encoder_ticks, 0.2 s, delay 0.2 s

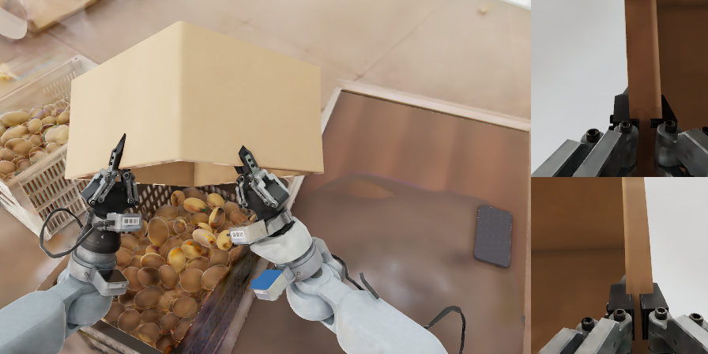R joints -20 63 -32 76 -39 9 61, 596 -10 409, 44 41 80, -48 -64 60, 5. L joints 7 -50 55 -67 16 -26 -78, 643 160 380, 50 -35 79, 37 -75 -56, 5. Camera 68 -26 926, 66 -4 -75, -6 -100 0
1816,2768,1681,2915,1609,2150,2743,5,2128,1477,2677,1291,2232,1752,1161,5

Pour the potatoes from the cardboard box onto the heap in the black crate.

1817,2670,1744,3132,1825,2068,2492,0,2132,1604,2593,1004,2029,1914,1443,0
